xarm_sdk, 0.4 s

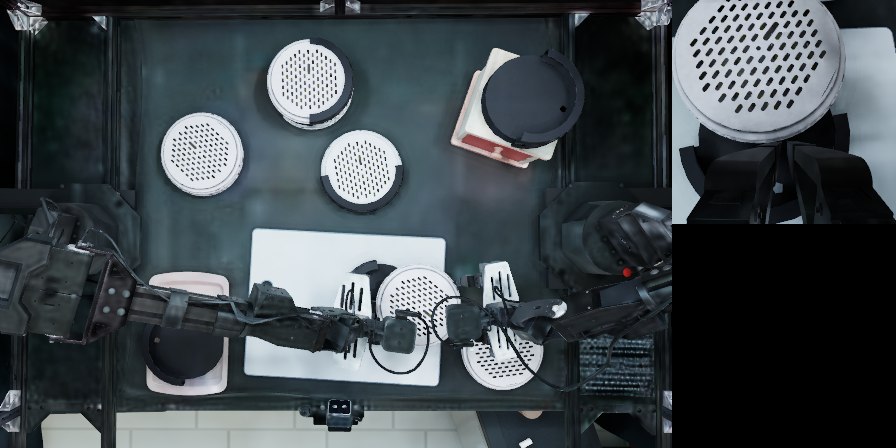R -111 -222 52, -2 36 -93, -99 -10 -2, 51. L -133 -57 41, -5 -46 -89, -99 11 0, 3. Camera 2 -5 867, 3 1 -100, 0 -100 -1
right.set_servo_cartesian([-110.8, -221.6, 51.8, -178.8, 21.1, -83.6])
right.set_gripper_position(707)
left.set_servo_cartesian([-132.5, -57.5, 41.1, 179.9, -27.5, -96.4])
left.set_gripper_position(48)

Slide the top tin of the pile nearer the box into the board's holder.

right.set_servo_cartesian([-104.8, -199.6, 48.2, -179.8, 23.8, -84.4])
right.set_gripper_position(698)
left.set_servo_cartesian([-109.3, -61.8, 45.6, 180.3, -30.4, -94.8])
left.set_gripper_position(42)
